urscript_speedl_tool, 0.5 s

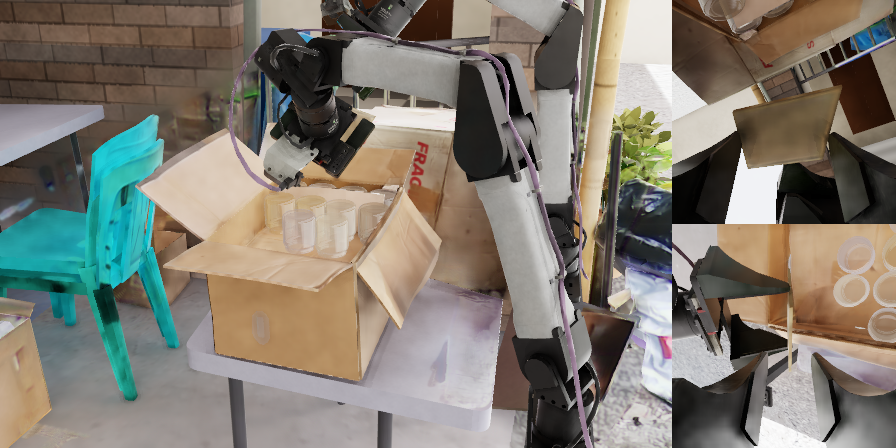R 37 254 1170, -64 73 -24, 24 49 84, 38. L 2 315 1131, 8 64 76, -81 -40 43, 76. Camera 693, 0 39 92, 100 1 0

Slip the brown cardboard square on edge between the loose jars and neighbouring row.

speedl(in_tool([-0.005, 0.007, 0.039, 0.01, -0.01, 0.01]), a=5) # right
rq_move(146) # right
speedl(in_tool([0.000, 0.000, 0.000, 0.00, 0.00, 0.00]), a=5) # left
rq_move(50) # left
